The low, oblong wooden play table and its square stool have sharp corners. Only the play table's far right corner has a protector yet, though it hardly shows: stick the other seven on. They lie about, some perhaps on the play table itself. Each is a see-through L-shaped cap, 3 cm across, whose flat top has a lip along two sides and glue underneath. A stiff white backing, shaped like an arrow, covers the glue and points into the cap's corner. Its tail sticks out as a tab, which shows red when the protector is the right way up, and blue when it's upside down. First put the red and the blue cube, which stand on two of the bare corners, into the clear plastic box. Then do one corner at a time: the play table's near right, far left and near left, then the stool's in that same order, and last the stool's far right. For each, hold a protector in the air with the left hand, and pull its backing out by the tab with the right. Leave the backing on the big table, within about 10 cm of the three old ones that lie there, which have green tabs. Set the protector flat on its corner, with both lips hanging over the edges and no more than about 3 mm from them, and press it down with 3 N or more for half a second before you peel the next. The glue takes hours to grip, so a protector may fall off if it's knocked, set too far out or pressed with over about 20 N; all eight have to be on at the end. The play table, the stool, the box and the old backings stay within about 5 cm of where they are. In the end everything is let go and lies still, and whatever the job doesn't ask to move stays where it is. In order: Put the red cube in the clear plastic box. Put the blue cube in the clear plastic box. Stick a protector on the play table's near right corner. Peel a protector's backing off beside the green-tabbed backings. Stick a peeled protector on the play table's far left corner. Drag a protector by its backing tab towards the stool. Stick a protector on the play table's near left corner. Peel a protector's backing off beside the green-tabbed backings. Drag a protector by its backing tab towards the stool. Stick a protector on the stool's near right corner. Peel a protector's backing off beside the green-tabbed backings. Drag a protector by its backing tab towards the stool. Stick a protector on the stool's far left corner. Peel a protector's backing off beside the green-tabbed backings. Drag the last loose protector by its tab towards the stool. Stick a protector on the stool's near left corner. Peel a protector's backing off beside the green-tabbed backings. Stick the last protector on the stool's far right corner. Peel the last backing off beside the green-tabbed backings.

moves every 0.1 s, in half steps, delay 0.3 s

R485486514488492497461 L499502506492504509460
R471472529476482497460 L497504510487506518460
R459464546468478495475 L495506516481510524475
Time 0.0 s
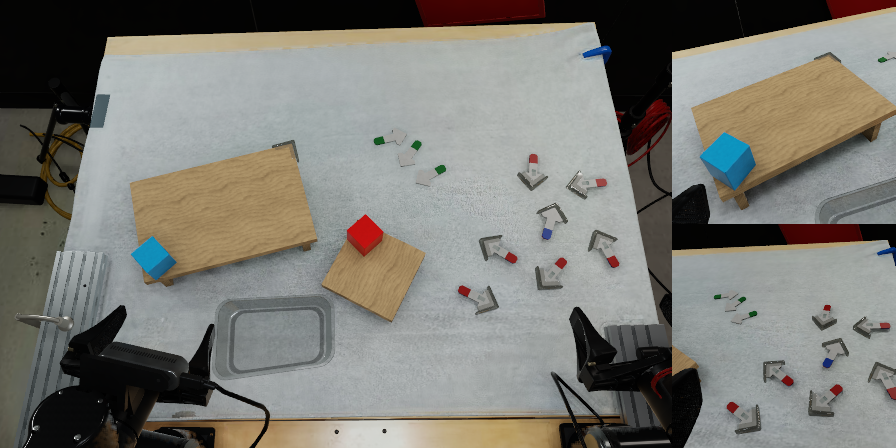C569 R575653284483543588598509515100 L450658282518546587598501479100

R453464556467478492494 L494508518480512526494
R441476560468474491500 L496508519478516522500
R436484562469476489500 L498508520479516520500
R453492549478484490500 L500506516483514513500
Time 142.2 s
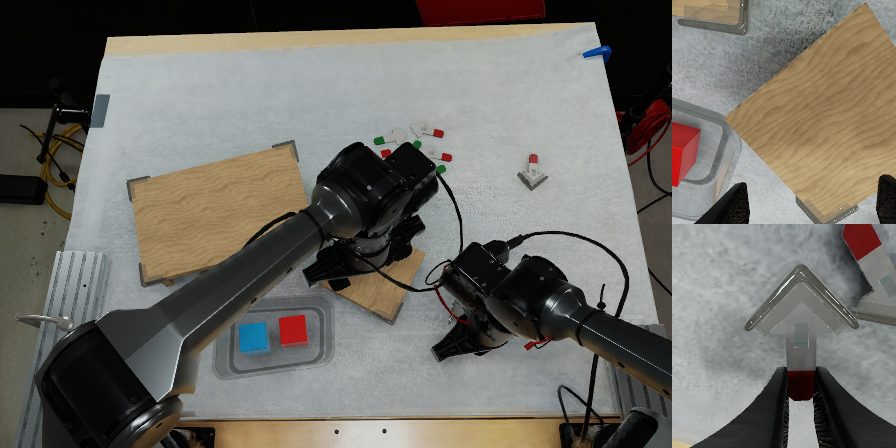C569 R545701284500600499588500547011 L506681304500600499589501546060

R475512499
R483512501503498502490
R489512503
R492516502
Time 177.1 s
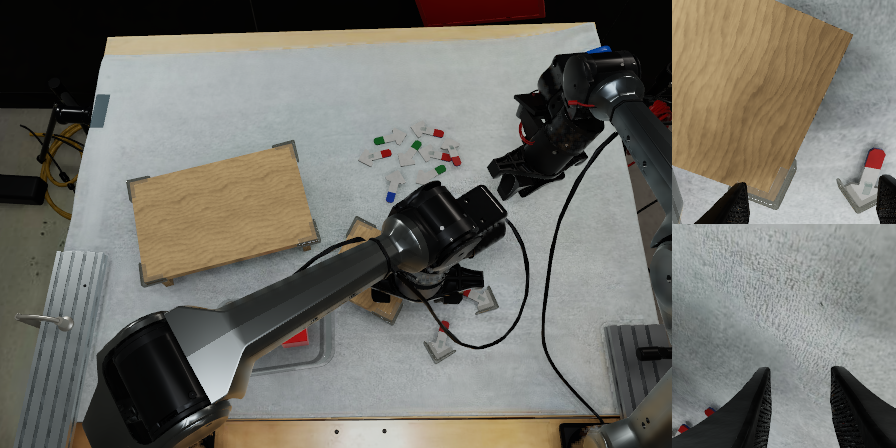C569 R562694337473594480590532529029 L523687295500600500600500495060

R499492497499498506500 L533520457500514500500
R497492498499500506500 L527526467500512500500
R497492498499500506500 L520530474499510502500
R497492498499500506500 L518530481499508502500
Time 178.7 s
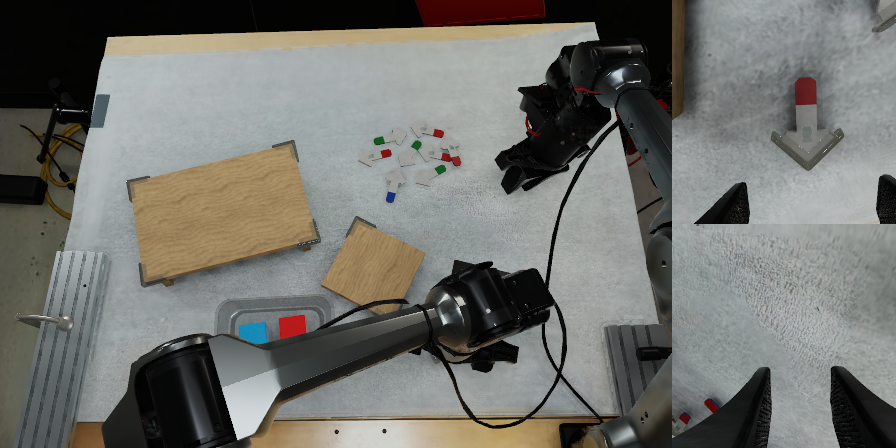C569 R563693338469592477587537532029 L533694280501600500597499474060

L504504500
hold
hold
hold
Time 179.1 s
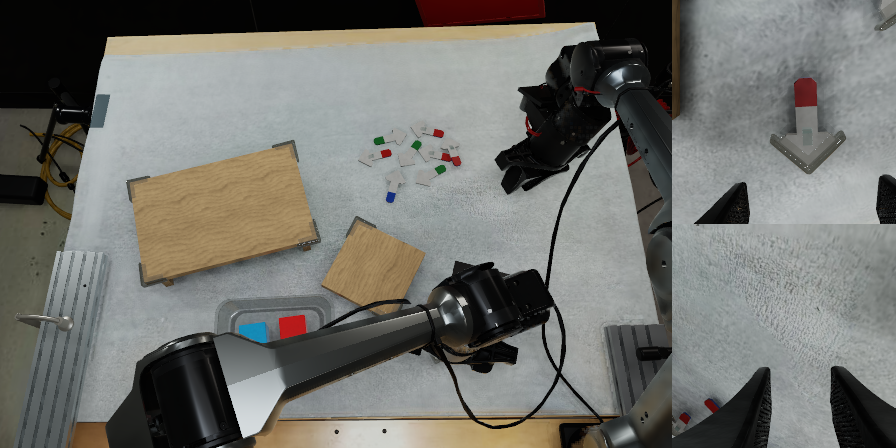C569 R563693338469592477587537532029 L533695279500600500596500473060

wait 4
L500518500
L498532499
L497540498
L495542497
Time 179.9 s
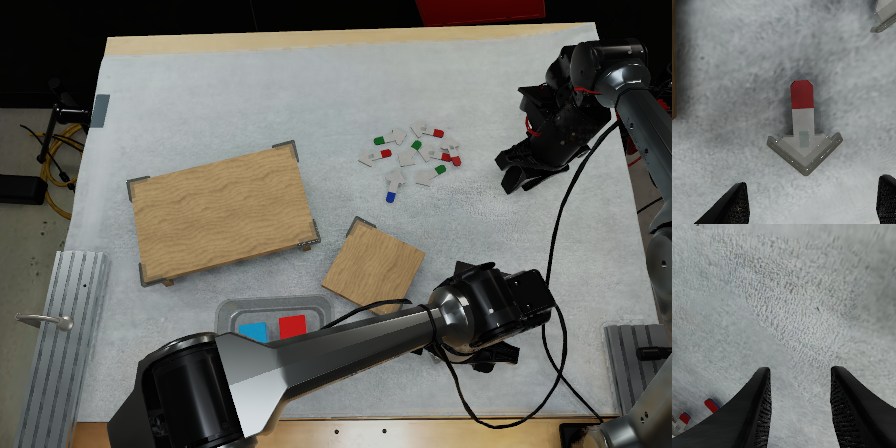C569 R563693338469592477587537532029 L534695280501600500596499473060

L495532497
L495526497
L495522497
L494522499
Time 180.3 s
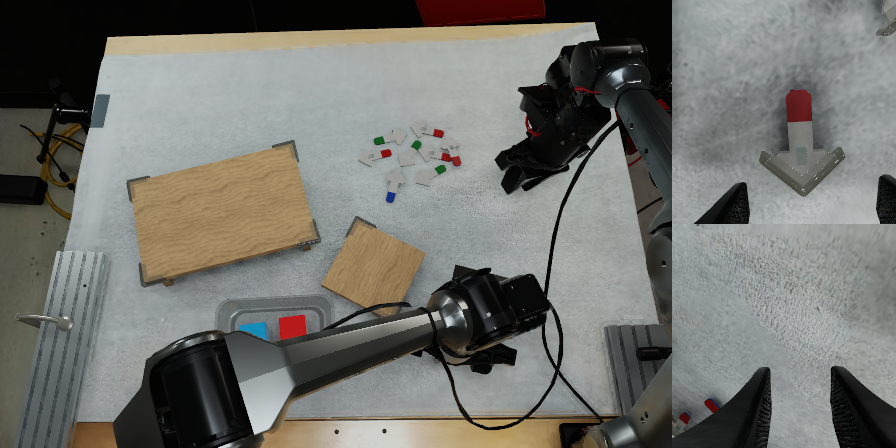C569 R563693338469592477587537532029 L534700280501600500596499473060

L492522498
L492522498
L492520498
L492516498
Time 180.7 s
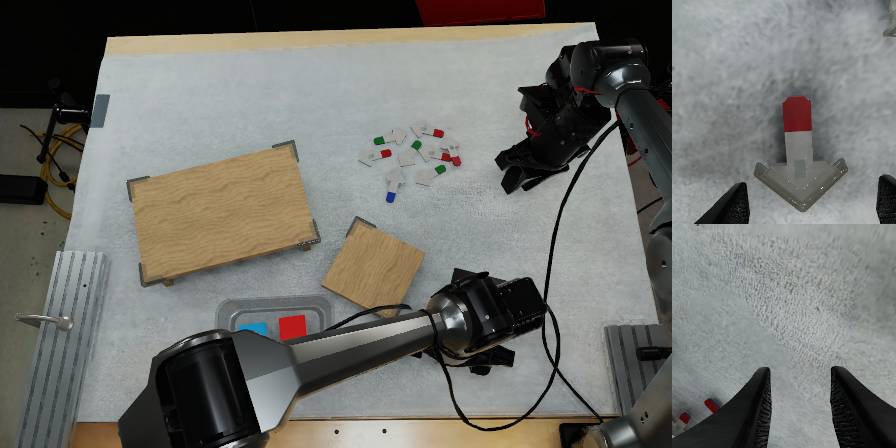C569 R563693338469592477587537532029 L535703280502600501596499473060

L494512499
L494508499
L492506498
L492504498
